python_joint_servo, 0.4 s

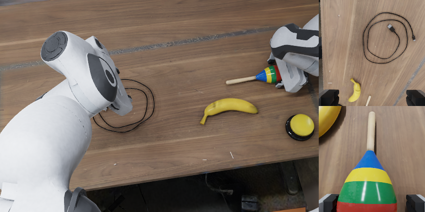R joints -40 45 21 -105 5 140 -72, 588 -421 30, 0 34 -94, 100 -1 -1, 77. L joints -13 3 -1 -135 -39 143 -43, 512 85 241, 10 -41 -91, 97 24 0, 78. Camera 27 65 1136, 41 -7 -91, -17 -99 0
right.servo_j([-0.693, 0.792, 0.370, -1.828, 0.090, 2.439, -1.254])
right.gripper.move(0.077)
left.servo_j([-0.234, 0.046, -0.010, -2.348, -0.673, 2.497, -0.752])
left.gripper.move(0.078)

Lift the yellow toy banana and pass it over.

right.servo_j([-0.762, 0.575, 0.439, -2.013, 0.166, 2.410, -1.246])
right.gripper.move(0.078)
left.servo_j([-0.235, 0.047, -0.010, -2.348, -0.673, 2.498, -0.752])
